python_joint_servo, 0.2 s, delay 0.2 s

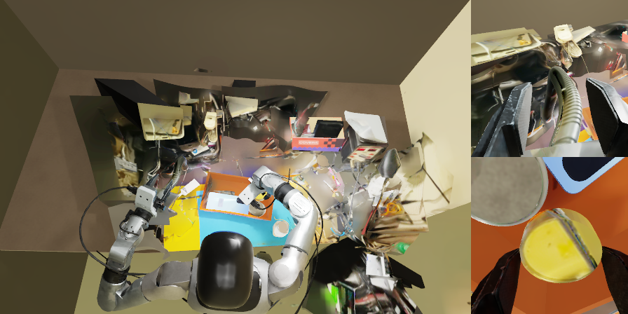R joints -83 -34 94 29 4 -3 62, 322 -91 32, 1 0 -100, 71 70 0, 62. L joints 21 62 59 -47 -84 45 -3, 265 214 275, 93 -32 -16, -33 -94 -8, 40. Camera -12 -14 1113, 40 2 -92, 5 -100 0
right.servo_j([-1.449, -0.599, 1.642, 0.505, 0.063, -0.060, 1.089])
right.gripper.move(0.062)
left.servo_j([0.375, 1.082, 1.036, -0.819, -1.459, 0.788, -0.049])
left.gripper.move(0.040)

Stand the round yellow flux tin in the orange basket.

right.servo_j([-1.436, -0.594, 1.651, 0.509, 0.053, -0.062, 1.079])
right.gripper.move(0.050)
left.servo_j([0.248, 1.126, 0.792, -0.870, -1.400, 0.699, 0.132])
left.gripper.move(0.039)
